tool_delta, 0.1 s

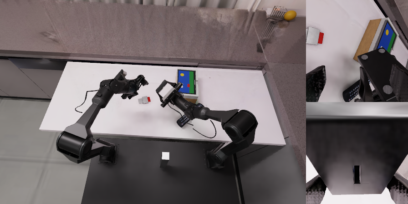R 54 755 507, -64 17 75, 63 -44 64, 76. L -63 705 474, 51 72 47, 67 -68 32, 81. Camera 947, 0 88 48, 100 0 0

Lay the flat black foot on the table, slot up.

R491492499504487537460 L526473533505527531499
